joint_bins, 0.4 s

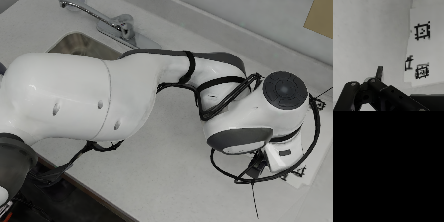R joints -33 22 -10 -101 14 134 45, 536 -453 122, 22 -5 -97, 97 -10 22, 88. Camera 65 -455 926, 48 28 -83, 50 -87 0

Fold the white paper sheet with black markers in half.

127 134 127 136 130 127 133 255
